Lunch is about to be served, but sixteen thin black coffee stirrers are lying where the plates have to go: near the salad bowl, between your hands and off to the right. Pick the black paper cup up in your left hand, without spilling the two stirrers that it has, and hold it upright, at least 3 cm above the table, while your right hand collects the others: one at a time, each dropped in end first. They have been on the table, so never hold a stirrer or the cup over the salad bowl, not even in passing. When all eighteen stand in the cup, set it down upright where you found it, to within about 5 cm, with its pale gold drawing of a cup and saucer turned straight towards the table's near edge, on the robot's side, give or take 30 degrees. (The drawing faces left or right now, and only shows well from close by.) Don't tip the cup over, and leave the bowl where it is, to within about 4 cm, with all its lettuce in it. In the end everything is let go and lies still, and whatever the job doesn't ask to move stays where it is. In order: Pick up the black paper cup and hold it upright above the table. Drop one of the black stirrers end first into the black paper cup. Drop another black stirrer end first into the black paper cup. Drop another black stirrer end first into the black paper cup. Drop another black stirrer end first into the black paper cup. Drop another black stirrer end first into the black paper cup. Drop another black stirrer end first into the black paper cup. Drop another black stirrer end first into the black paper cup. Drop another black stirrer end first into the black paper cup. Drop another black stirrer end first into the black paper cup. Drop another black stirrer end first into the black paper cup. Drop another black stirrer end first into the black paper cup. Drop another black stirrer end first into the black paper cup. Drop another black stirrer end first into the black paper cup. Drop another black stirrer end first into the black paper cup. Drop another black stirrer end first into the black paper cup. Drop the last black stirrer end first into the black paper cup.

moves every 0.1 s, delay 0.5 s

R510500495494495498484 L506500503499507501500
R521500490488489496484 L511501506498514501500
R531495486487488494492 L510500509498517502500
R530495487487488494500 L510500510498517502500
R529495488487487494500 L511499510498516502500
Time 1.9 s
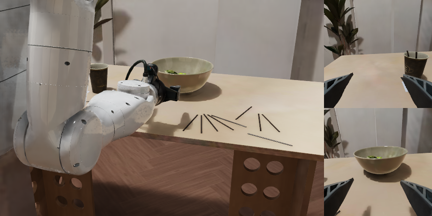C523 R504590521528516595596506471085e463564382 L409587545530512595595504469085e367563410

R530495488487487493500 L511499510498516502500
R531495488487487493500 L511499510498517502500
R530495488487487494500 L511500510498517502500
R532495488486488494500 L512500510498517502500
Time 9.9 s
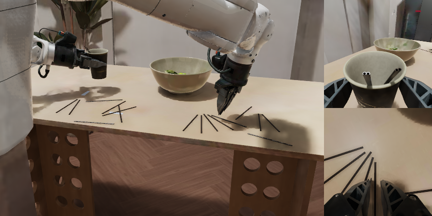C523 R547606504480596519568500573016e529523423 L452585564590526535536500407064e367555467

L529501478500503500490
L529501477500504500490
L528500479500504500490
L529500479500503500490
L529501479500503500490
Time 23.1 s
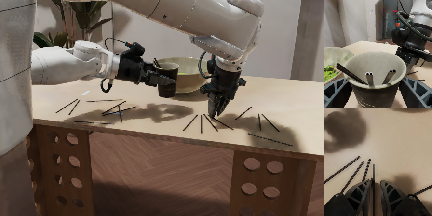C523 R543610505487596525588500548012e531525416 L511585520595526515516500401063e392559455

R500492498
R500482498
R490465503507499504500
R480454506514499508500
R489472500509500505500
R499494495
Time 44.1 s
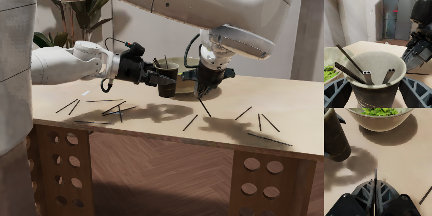C523 R530594509487579559598501521003e536518393 L511585520595526515516500401063e392559455

R486458507516493507500
R484459509515493506500
R480462512515493507500
R476464514516493507500
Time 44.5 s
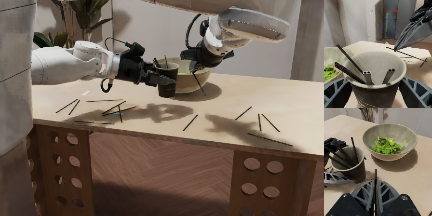C523 R525574513473561574595504531003e537511388 L511585520595526515516500401063e392559455

R473473517515493507500
R472479518514494507500e494529513
R471485519513494506500
R470491518512494506500
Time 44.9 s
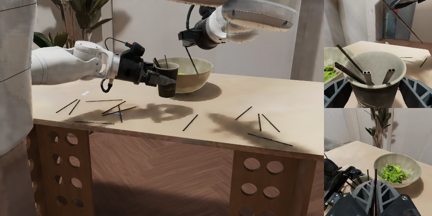C523 R519556517460539583591504542003e537508386 L511585520595526515516500401063e392559455

R478509513509496505500
R486524508506497504500
R493533502501498503500
R497529499
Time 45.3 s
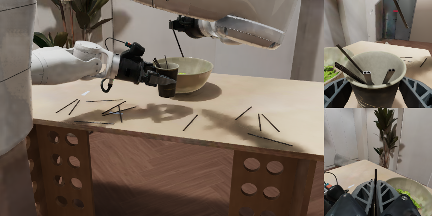C523 R509544524450517585586501551003e536515389 L511585520595526515516500401063e392559455

R500523498
R499516498
R499513498
R499513498
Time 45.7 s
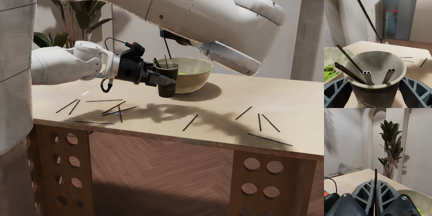C523 R502548528445504583584499555003e533526395 L511585520595526515516500401063e392559455

R499513499
R498511499
R499510498
R499509498
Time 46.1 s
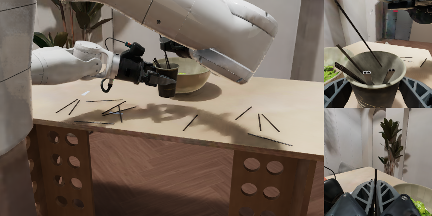C523 R503555528445503583583500555003e531529396 L511585520595526515516500401063e392559455

R498503499500500500513
R497497499500500500513
R498497499500499500508
hold
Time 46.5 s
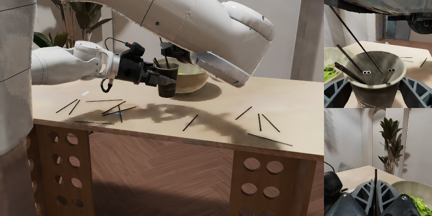C523 R503559527445503583583500555003e530530397 L511585520595526515516500401063e392559455

hold
hold
hold
R509498492495499495500
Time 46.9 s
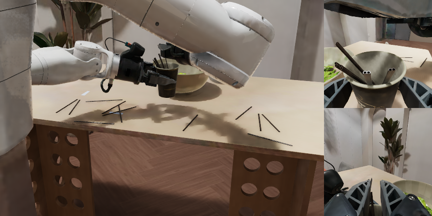C523 R503560527445503583583500555014e530531397 L511585520595526515516500401063e392559455

R520496483491498491500
R529493479490497488500
R529495478489497488500
R529499479489497488500
R529504479489497488500
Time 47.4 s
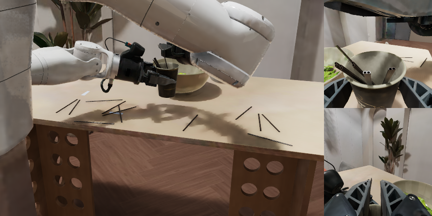C523 R503560526444505583583500556015e531529396 L511585520595526515516500401063e392559455

R529509481489497488500
R527512481489497488500
R526513482489497488500
R526514481489497488500
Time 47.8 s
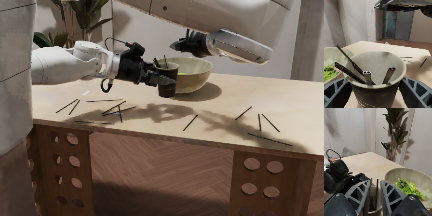C523 R513559518443526578580497560015e535519392 L511585520595526515516500401063e392559455

R526515482490498489500
R525516483490498489500
R524517482489497489500
R523516483490497490500
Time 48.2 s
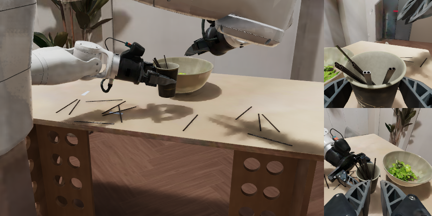C523 R523564510445548569576495565015e537513391 L511585520595526515516500401063e392559455

R522517485490497490500
R522519484490497490500
R521517485490497490500
R521518483489497490500
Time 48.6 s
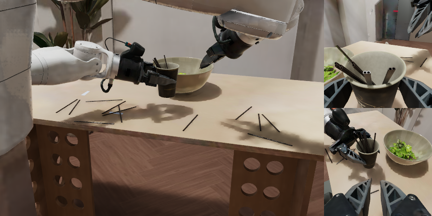C523 R533571502452567557572493569015e538511391 L511585520595526515516500401063e392559455

R521518485490497490500
R521518485490497490500
R520519484490497490500
R520519484490497490500
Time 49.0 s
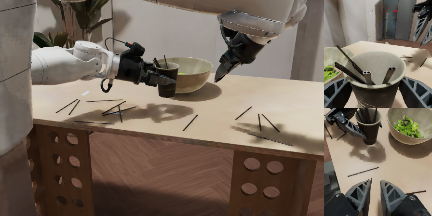C523 R543579494461581544568493573015e538511394 L511585520595526515516500401063e392559455

R520520484490497490500
R519520485490497490500
R510513491494498495500
R508512493495499496500
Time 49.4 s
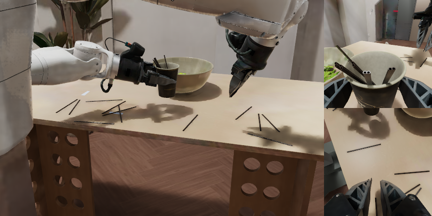C523 R552587487473592529564495577015e538512398 L511585520595526515516500401063e392559455

R511515491494499495500
R509516491494498495500
R505509496497499497500
R503509498
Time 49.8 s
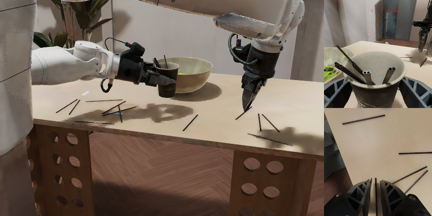C523 R560594480485598515560497580015e537513401 L511585520595526515516500401063e392559455

R504510497499500499500
R502512496498499498500
R501510497
R501509497498499499500
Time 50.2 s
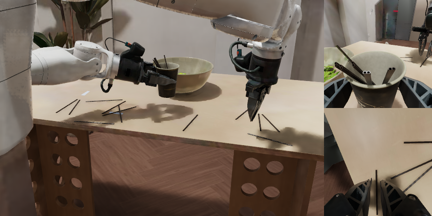C523 R564599477491599508559499581015e537514403 L511585520595526515516500401063e392559455

R503509497
R502508498e500498505
R502507499499500499500e501496503
R503502499
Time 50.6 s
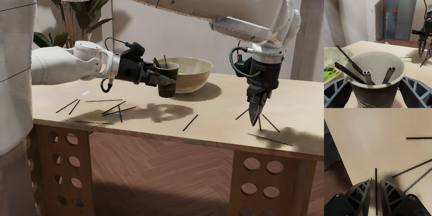C523 R565603476493600506559499581015e536515404 L511585520595526515516500401063e392559455

hold
hold
hold
hold
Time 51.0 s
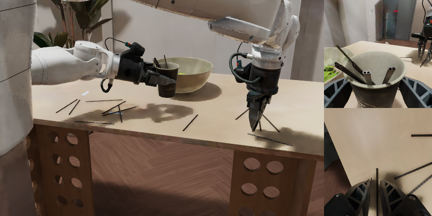C523 R565606475493600504558500581015e536516406 L511585520595526515516500401063e392559455

R501506500
R501513499
R499514499
R498511499
R499506500500500500490
R499503499500500500490
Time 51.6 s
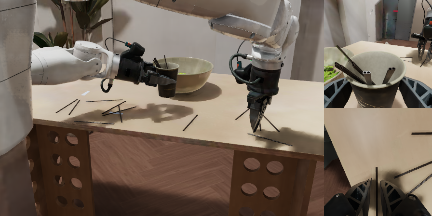C523 R566606475494600504558500581015e536515406 L511585520595526515516500401063e392559455

R499502499
R499502499
R499502499
R499502499
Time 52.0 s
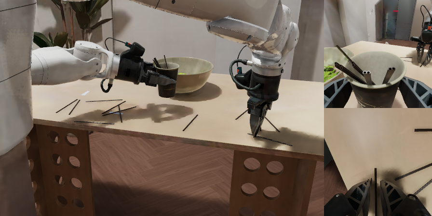C523 R566610475494600504558500581012e536517407 L511585520595526515516500401063e392559455

R499492499
R499482499
R496465508504500507500
R491454517509500513500
R498469512507501508500
R503489503503500501500
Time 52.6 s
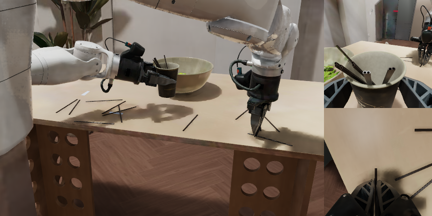C523 R566610475494600504558500581003e536516407 L511585520595526515516500401063e392559455

hold
hold
hold
hold
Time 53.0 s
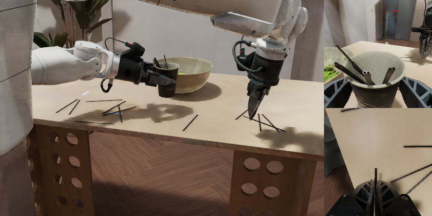C523 R563598479484598511558501581003e537513405 L511585520595526515516500401063e392559455

R484485513505504504500
R469470526510508509500
R464463530512508510500
R465465528512508509500
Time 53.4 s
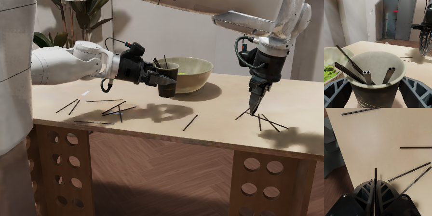C523 R563597479483598512558500582003e537512404 L511585520595526515516500401063e392559455

R464465528512508509500
R464465527512508509500
R463465528512508509500
R463466527511507509500
R463467527511507509500
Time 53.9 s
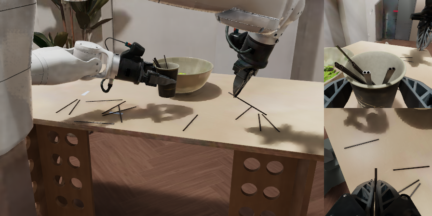C523 R551585490474592528567497574003e538510400 L511585520595526515516500401063e392559455

R463466528512508510500
R462466528512508510500
R462467527512508509500
R461467527512507509500
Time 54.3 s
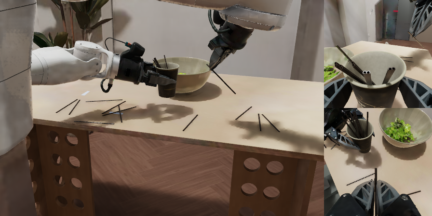C523 R536570502466581548576494564003e538508395 L511585520595526515516500401063e392559455

R460467527511507510500
R463477526510506509500e495521508
R466487523510505508500e494525509
R477499513505503506500
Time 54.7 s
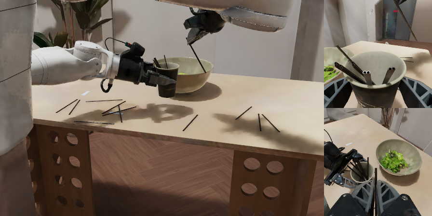C523 R521554515463565566585495553003e538509393 L511585520595526515516500401063e392559455

R489517504501501503500
R498528503501501502500
R499525500
R500524498
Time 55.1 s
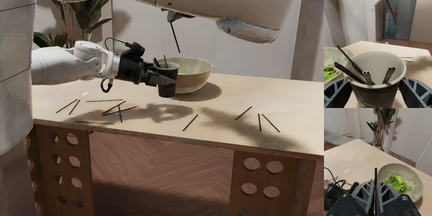C523 R508542527464548580591497542003e537513394 L511585520595526515516500401063e392559455

R502522500
R501525499
R499516499
R499512499
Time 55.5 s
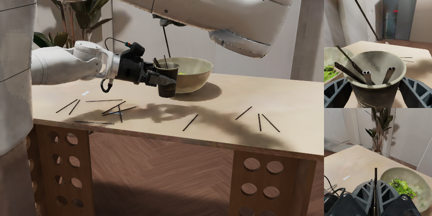C523 R504547530464544583592500540003e536518395 L511585520595526515516500401063e392559455

R499512499
R500513498
R500511498
R500510499
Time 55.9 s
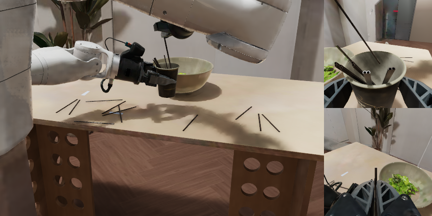C523 R505555529464544583592500540003e535520395 L511585520595526515516500401063e392559455

R499508499
R498502499500499500513
R498496500500499500513
R499496500500500500508
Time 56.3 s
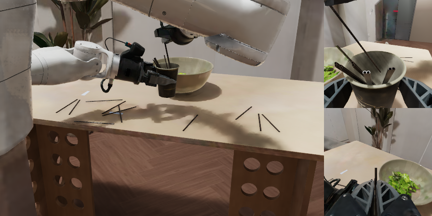C523 R506559529464544583592500540003e535521395 L511585520595526515516500401063e392559455

R499497500
hold
hold
hold
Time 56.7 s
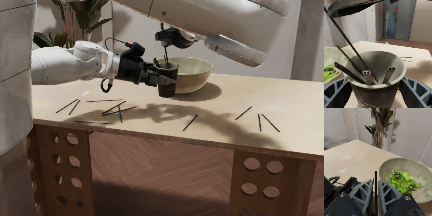C523 R506561529464544582592500540011e534522395 L511585520595526515516500401063e392559455

R506496487498503500500
R511492474495507499500
R514493467494508498500
R513494466494508499500
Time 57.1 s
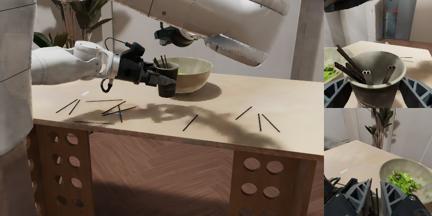C523 R505560529464544582592500540015e535521395 L511585520595526515516500401063e392559455

R514497465494509499500
R515497465493509498500
R516506465491510497500
R518510468491511497500
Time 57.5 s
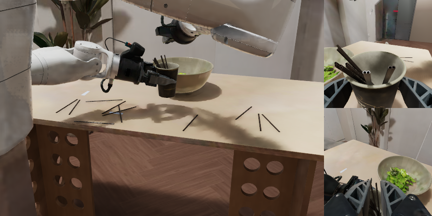C523 R508557523469546583594502534015e536514389 L511585520595526515516500401063e392559455

R515522475491512498500
R515529483491512499500
R508534491492510500500
R506535497494510500500
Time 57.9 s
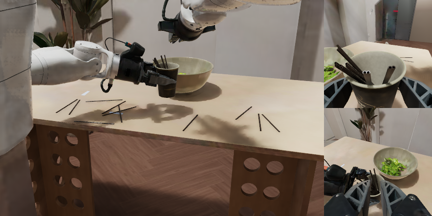C523 R514555510481553583598504520015e537496380 L511585520595526515516500401063e392559455

R504536502495509501500
R503537503495508502500
R502537505495508502500
R502537505495508501500
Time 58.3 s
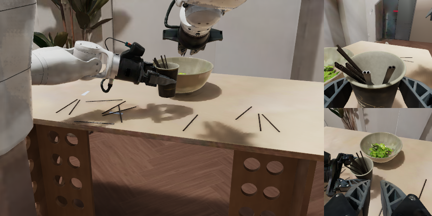C523 R521563502497563577600503502015e537489379 L511585520595526515516500401063e392559455

R502535506496508501500
R502535505496508501500
R501532504496507501500e489537509
R500527504497505501500e489531508
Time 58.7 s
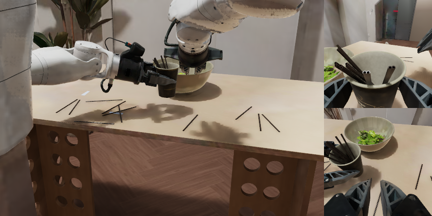C523 R524577502507569572599502488015e537503381 L511585520595526515516500401063e392559455

R499523503498504501500
R499514502
R498511501
R500511501
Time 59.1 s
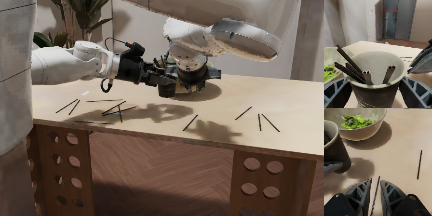C523 R527591503516574565597500477015e535518386 L511585520595526515516500401063e392559455

R499513501499501501500
R498511500
R498508501
R499508501
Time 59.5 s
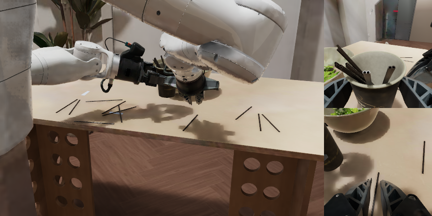C523 R527599504518576563596500472015e532526388 L511585520595526515516500401063e392559455

R499509501
R499508501500501500500
R498505501
R498502501
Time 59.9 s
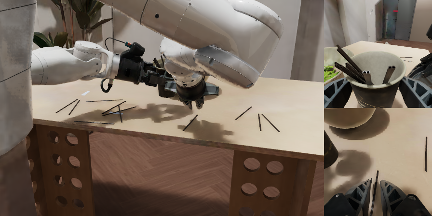C523 R528603504519576562596500471015e531528389 L511585520595526515516500401063e392559455

hold
hold
hold
R499506501
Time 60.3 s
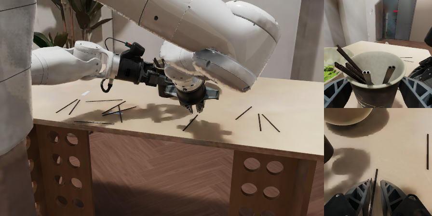C523 R528606504519577561596500470015e530530389 L511585520595526515516500401063e392559455

R499513501
R498513500
R498510500
R498505500500499500490
R498503500499499501490
R499503498
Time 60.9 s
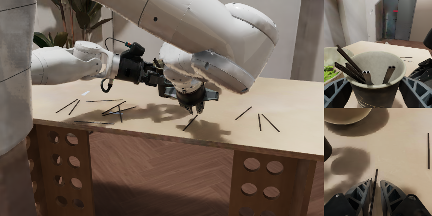C523 R528607504520576562595499470015e529531389 L511585520595526515516500401063e392559455

R500503498
R500503498
R500503498
R500493498
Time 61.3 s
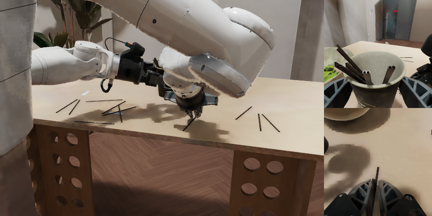C523 R527610505519576562596500471006e529532390 L511585520595526515516500401063e392559455

R500483498
R501464501508500497500
R502453502516500494500
R500473497510500496500
R500495495
hold
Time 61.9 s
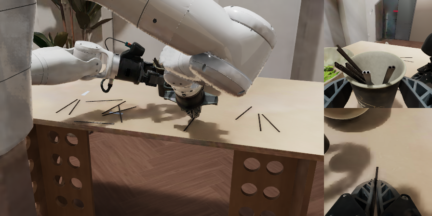C523 R527609504518577561596500471003e529531389 L511585520595526515516500401063e392559455

hold
hold
hold
hold
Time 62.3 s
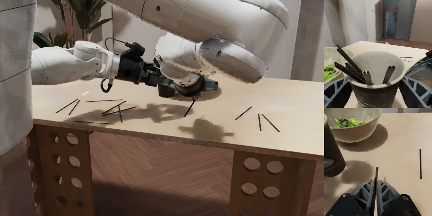C523 R527596504522567571596500470003e532525385 L511585520595526515516500401063e392559455

hold
hold
hold
R496483504506495500500
R493466507513490501500
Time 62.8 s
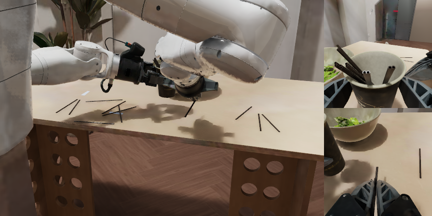C523 R527596504522567571596500470003e532523384 L511585520595526515516500401063e392559455

R495460506515489500500
R496463503513489500500
R494464504513489500500
R495463505514489500500
R493464506514489500500
R494464507514490499500
R492465509514489500500
